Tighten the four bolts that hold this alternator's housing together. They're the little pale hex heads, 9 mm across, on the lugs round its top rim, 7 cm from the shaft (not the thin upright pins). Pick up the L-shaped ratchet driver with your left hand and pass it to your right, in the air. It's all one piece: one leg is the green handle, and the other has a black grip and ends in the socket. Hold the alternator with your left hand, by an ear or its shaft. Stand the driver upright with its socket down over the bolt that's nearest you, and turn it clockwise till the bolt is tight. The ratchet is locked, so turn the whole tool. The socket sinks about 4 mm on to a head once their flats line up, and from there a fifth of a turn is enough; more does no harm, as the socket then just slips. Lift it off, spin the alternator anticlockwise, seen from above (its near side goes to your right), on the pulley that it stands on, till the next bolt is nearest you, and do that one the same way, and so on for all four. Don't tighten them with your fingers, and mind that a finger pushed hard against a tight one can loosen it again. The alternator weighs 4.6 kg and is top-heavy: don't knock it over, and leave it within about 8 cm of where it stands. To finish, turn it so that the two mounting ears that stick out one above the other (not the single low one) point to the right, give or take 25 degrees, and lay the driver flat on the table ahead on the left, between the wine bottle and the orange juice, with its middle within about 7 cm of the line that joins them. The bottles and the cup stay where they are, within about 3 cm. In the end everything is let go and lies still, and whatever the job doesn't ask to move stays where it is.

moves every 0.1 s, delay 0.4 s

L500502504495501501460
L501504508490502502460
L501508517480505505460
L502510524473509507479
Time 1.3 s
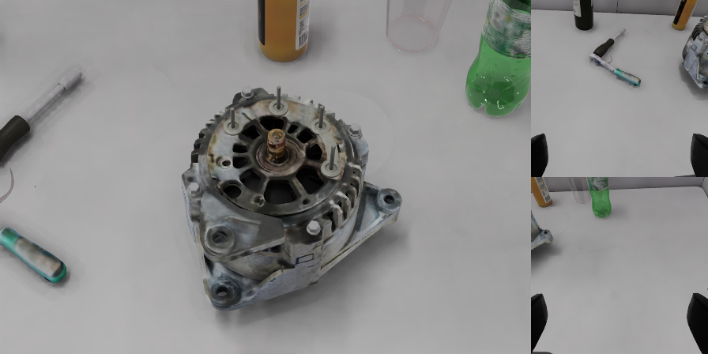C558 R574619278495550587600507501098 L429623279514559580599489491098

L502513531471512510491
L503515537471515511500
L503516543474520513500
L504518547477524514500
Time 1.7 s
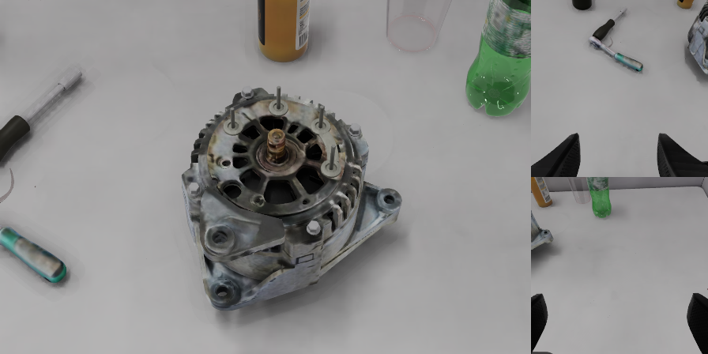C558 R574619278495550587600507501098 L429626282514571569599490490049

L505519549482528514500
L505520550486531514500
L503520549490534513500
L503520548493536512500
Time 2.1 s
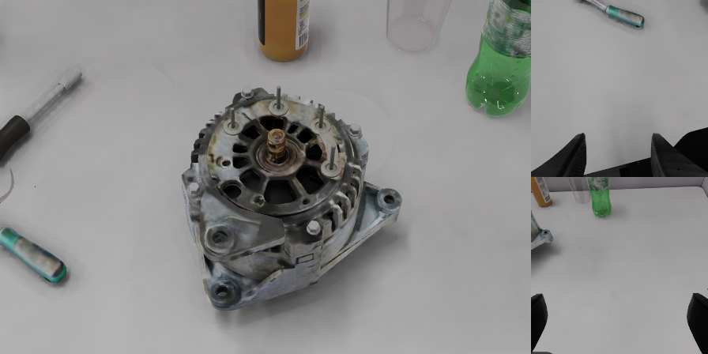C558 R574619278495550587600507501098 L430632293511592537597499475044

L503520545496538512500
L504519543498539511500
L503519540499539511500
L503518538499539510500
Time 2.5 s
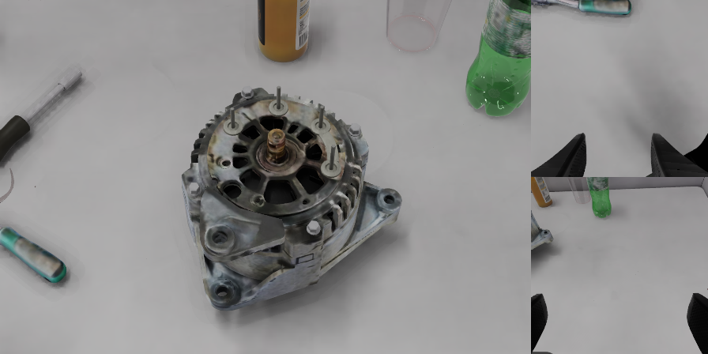C558 R574619278495550587600507501098 L432640308505599515583505444044

L503517536500539510500
L503517535500539510500
L503517533500539509500
L503517532500539509500
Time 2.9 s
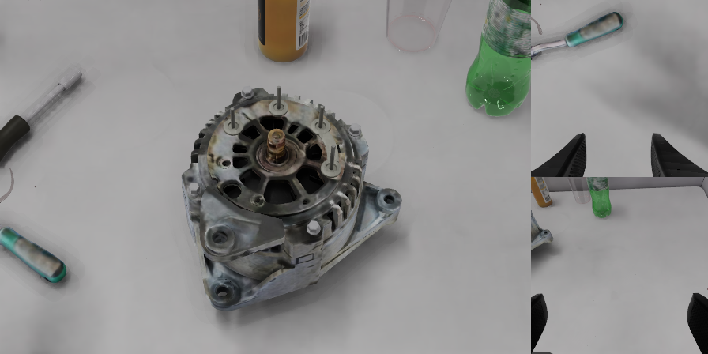C558 R574619278495550587600507501098 L433647321498599510551510415044

L503517530500540509500
L503517529500540509500
L502517527499540510500
L502517526499539510500
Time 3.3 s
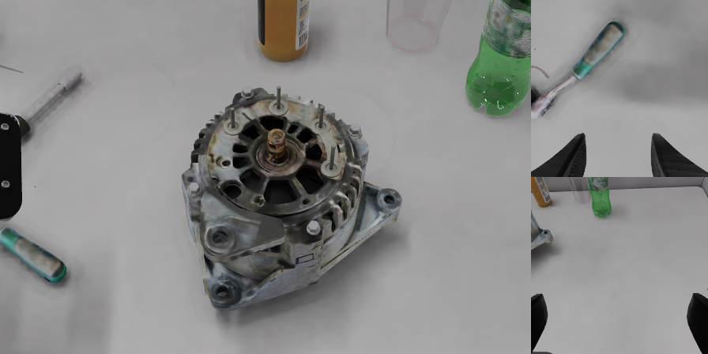C558 R574619278495550587600507501098 L433654333492599511505511401044

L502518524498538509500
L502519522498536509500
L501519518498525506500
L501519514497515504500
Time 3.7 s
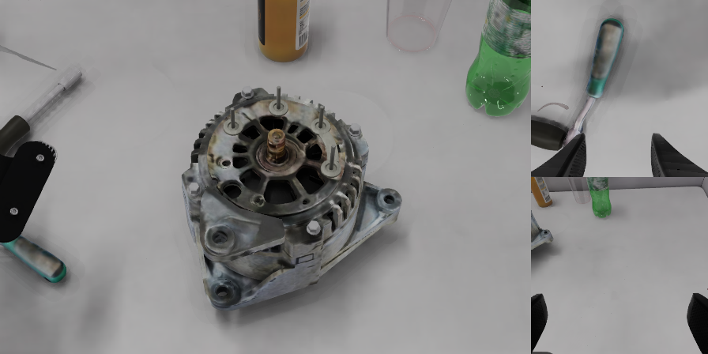C558 R574619278495550587600507501098 L434659341488598513466508406044

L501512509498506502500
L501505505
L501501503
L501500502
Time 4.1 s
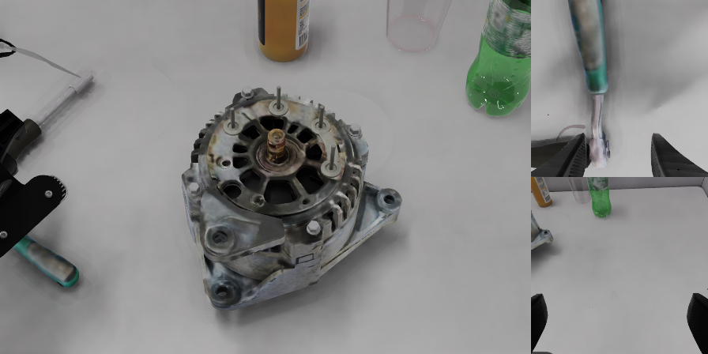C558 R574619278495550587600507501098 L434667347485598514435501424044

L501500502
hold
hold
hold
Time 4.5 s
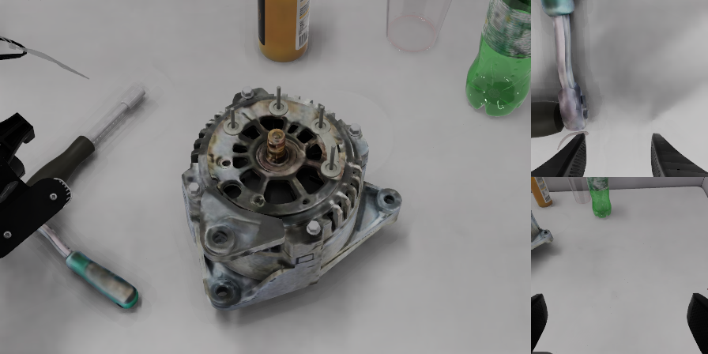C558 R574619278495550587600507501098 L434668348484598514434500425044

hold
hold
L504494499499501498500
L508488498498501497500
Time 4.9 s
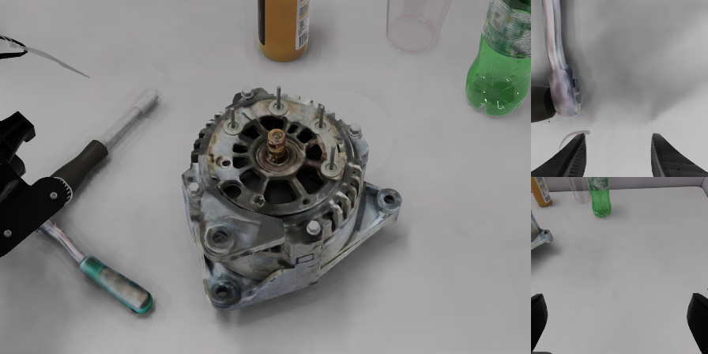C558 R574619278495550587600507501098 L434668348484598514434500425044

L525484493497502495500
L539481487494501493500
L548487484493501492500
L549493483493501492500
L537500486495500494500
L526504489496499496500
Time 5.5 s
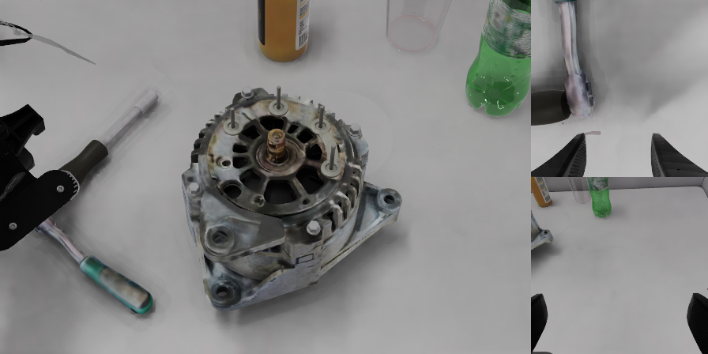C558 R574619278495550587600507501098 L439666348487598513432500427044

L513504492497498498500
L506503495498497499500
L502501496498497499500
L501501497498497499500
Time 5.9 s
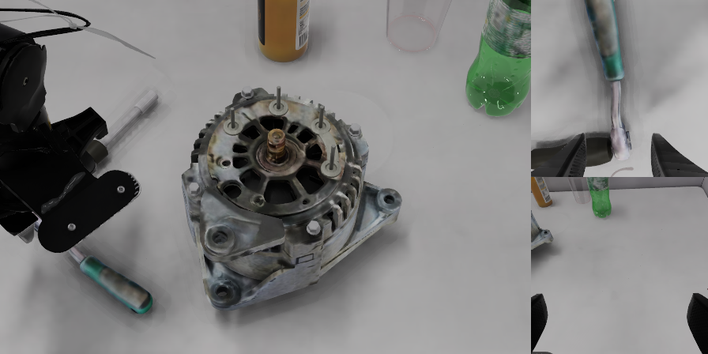C558 R574619278495550587600507501098 L454664344494600508429502430044

L501500497
L501500497
L500500497
L500500498
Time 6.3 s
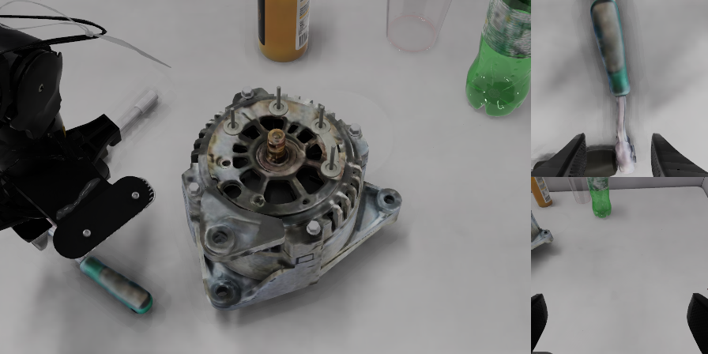C558 R574619277495550587600507501098 L455664344494600507429501430044

hold
hold
hold
hold
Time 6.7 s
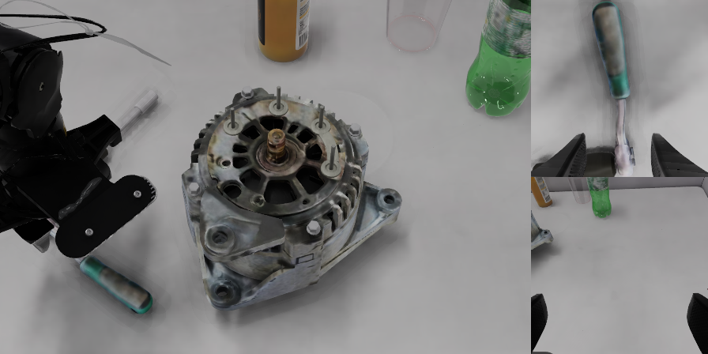C558 R574619277495550587600507501098 L455664343495600506430501429044

L499506500
L500512501500498500500
L500521502
L499528502501497500500
L499525502
L499520502
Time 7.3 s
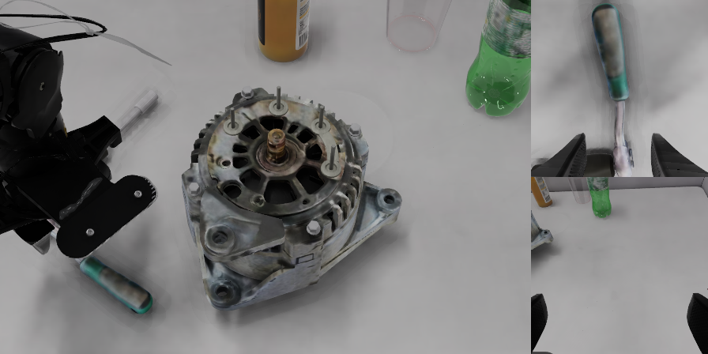C558 R574619277495550587600507501098 L455665343495600505431500428044

L498511502501501500460
L498506502501501500460
L498503501501501500471
L499502501501501500490
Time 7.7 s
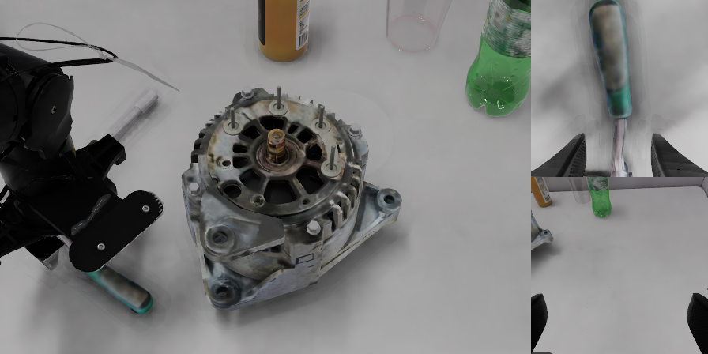C558 R574619277495550587600507501098 L456672343495600504433500426044

L498502500501501500493
L499502500501501500493
L499502500501501500493
L499502500
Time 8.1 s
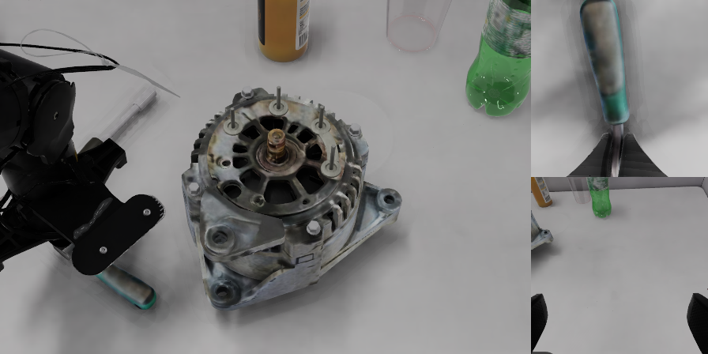C558 R574619277495550587600507501098 L455673343495600504433500425008

L499502500
hold
hold
hold
hold
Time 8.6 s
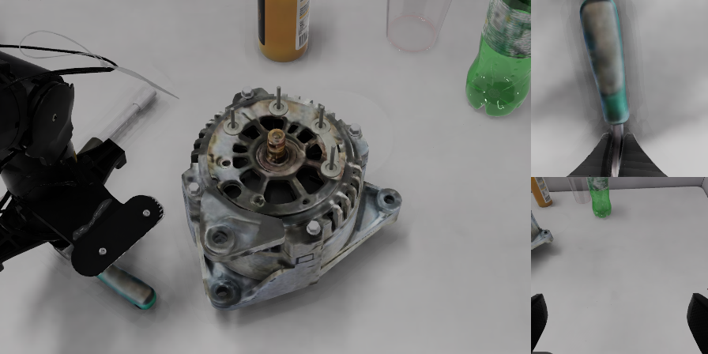C558 R574619277495550587600507501098 L455673343495600505433501426008

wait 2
R496499501499496499460 L498493500501498499493
R491498503498492499460 L496484501503495497493
R480495507495483496466 L494461499507485491493
R471492510493475494485 L493438498510477485493
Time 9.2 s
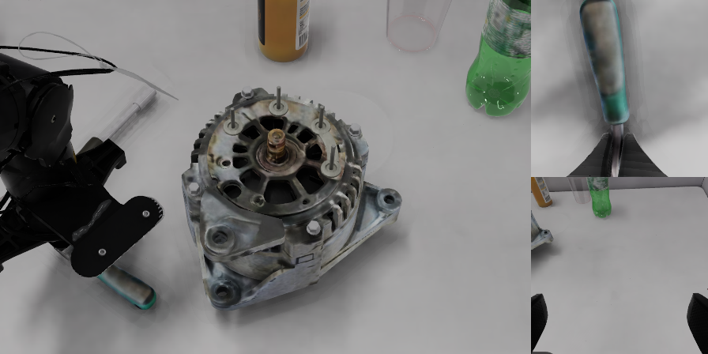C558 R574619277495550587600507501098 L455673343495600505433501426008

R463488512493470492495 L501421497512471479493
R460486514495468491500 L508416495512469475493
R457486515498467490500 L516421487509469472493
R456486515500467490500 L522425480506470470493
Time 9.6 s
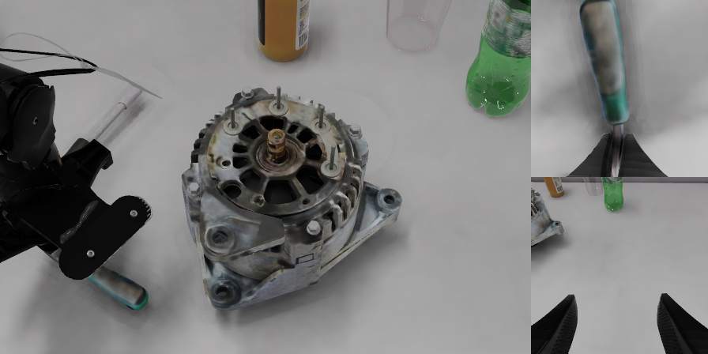C558 R570619278487554583599506512053 L453670341498600507438504421008

R455485515503467491500 L528429475503472468493
R454485515506467492500 L532430473501474466493
R454485515510467493500 L536433471498477464493
R455485514512467494500 L539434469496479463493
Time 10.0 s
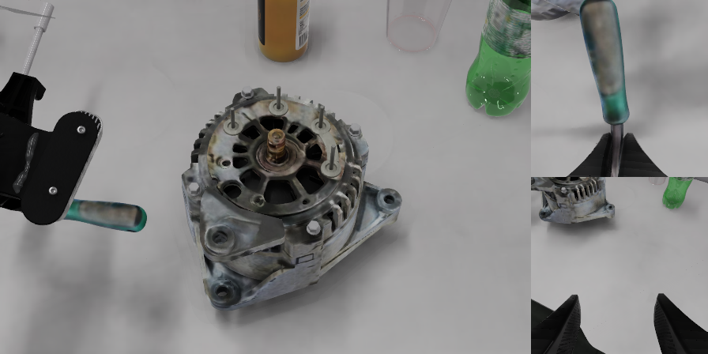C558 R558617282465563569588498547051 L454647340519596521471526408008

R456486513515467495500 L543436466492483462493
R457486512517468496500 L545437464490485461493
R457487511519469497500 L549439462486490461493
R458487510520470498500 L550441461484493461493
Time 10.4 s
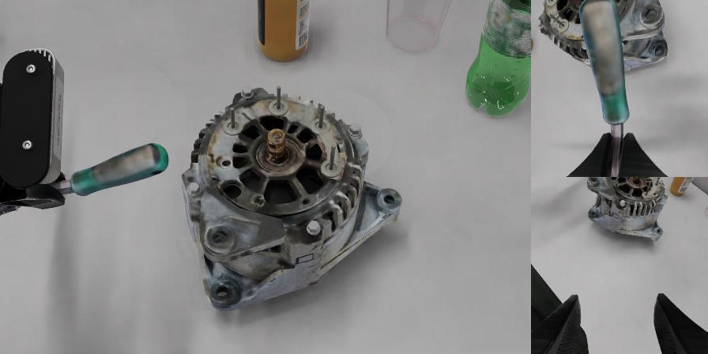C558 R544614286448565555564488575051 L463629331542586529508528404008

R460488509520473499500 L551443460480496462493
R462489507519475499500 L551444460478499464493
R470490505515482500500 L551446460475502466493
R477492504511487500500 L550447460473505467493
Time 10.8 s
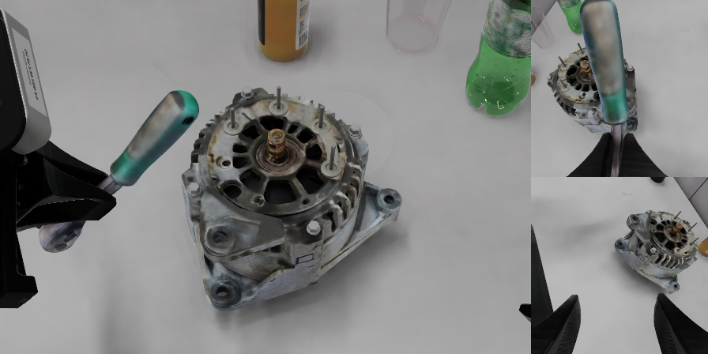C558 R529611290432560542528468591051 L477613319570567527534502406008

R487494503506494501500 L548449462471507470493
R493496503503497501500 L548452463469509471493
R497496503 L546455468469510475493
R498497503 L543454472470510476493
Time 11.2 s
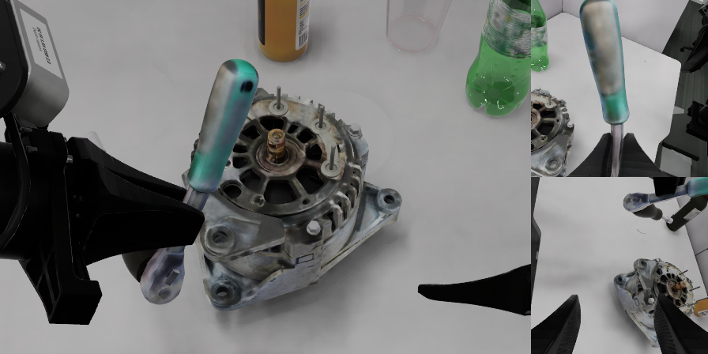C558 R519609291424555535506453588051 L493602308588546514533465412008

R498497502 L533458479477509481493
R498497502 L524462483483507484493
R498498502 L513467487491506489493
R499499501 L507471488496505491493
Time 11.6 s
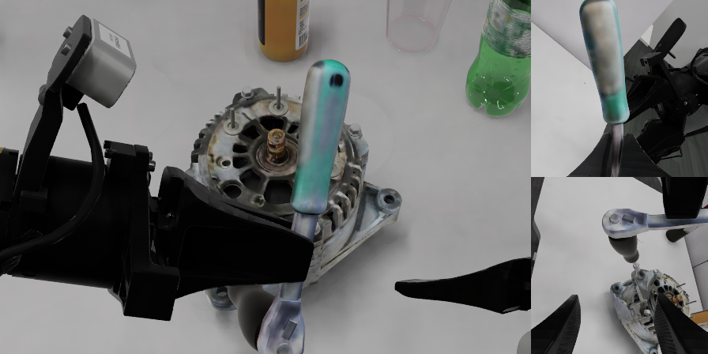C558 R518609292423554534503450587051 L506596300596529498519434427008

L503473489499504492493
L502473489501504493493
L502474489501504493493
L501475489501504493493
